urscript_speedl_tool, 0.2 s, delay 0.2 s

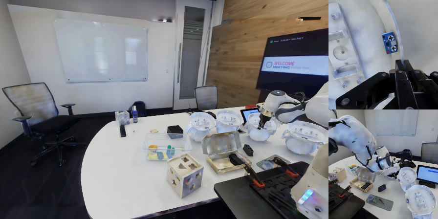R 780 484 949, 17 91 37, -58 40 -71, 6. Camera 655, 1 35 94, 100 -3 0

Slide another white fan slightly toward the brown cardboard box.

speedl(in_tool([0.000, 0.000, 0.000, 0.00, 0.00, 0.00]), a=5)
rq_move(255)
